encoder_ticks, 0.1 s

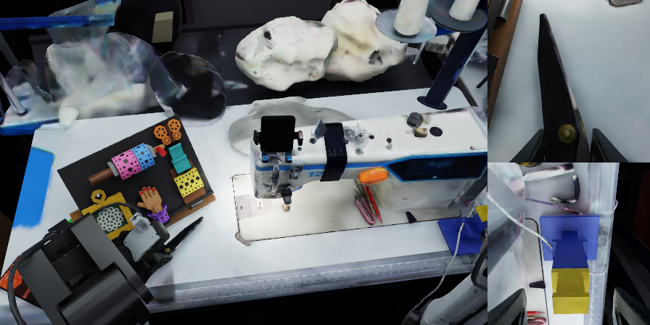R joints -45 98 89 -80 0 46, 220 -433 155, 1 -1 -100, -100 2 -1, 60. L joints 36 99 43 -41 49 98, 257 237 26, 37 -66 -65, -86 -50 2, 30. Camera -95 109 820, 58 -7 -81, -13 -99 0
1534,3169,3060,1139,2047,2566,60,2454,3175,2538,1578,2606,3159,30

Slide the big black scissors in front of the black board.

1537,3164,3012,1179,2046,2563,60,2453,3183,2531,1600,2593,3164,12
